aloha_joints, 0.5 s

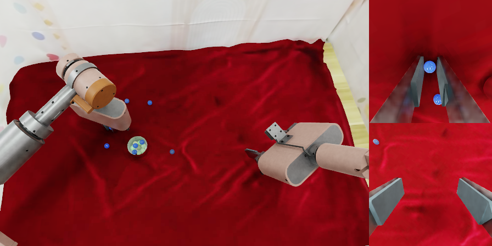R joints 116 -88 -108 -105 19 100 -11, 433 -142 113, 40 30 -87, 61 -79 1, 67. L joints -123 -86 137 -77 -26 97 -22, 529 239 12, 0 0 -100, -38 -92 0, 15. Camera 258 61 695, 37 -4 -93, -4 -100 2
[-2.140, -1.504, 2.391, -1.338, -0.448, 1.694, -0.382, 0.19, 2.029, -1.528, -1.885, -1.833, 0.336, 1.739, -0.198, 0.86]

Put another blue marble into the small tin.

[-2.149, -1.505, 2.387, -1.371, -0.455, 1.732, -0.391, 0.10, 2.029, -1.528, -1.885, -1.833, 0.336, 1.739, -0.198, 0.87]
